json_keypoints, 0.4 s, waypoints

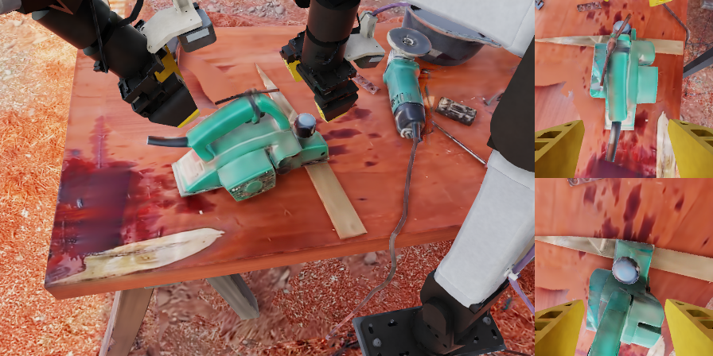R 352 -199 160, 20 -11 -97, -93 -34 -15, 72. L 321 5 198, 7 -62 -78, -97 -21 8, 73. Camera -81 2 556, 56 -19 -80, -19 -98 10
{"right": {"points": [328.0, -185.1, 276.6, 394.6, -183.1, 166.8, 309.4, -214.1, 152.9]}, "left": {"points": [312.6, 79.1, 291.3, 275.8, -5.3, 201.4, 366.7, 14.4, 194.0]}}

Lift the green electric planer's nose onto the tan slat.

{"right": {"points": [326.3, -185.1, 276.6, 392.3, -183.3, 166.5, 307.0, -213.7, 152.9]}, "left": {"points": [312.1, 79.3, 291.1, 275.1, -5.3, 201.1, 367.4, 14.4, 194.3]}}
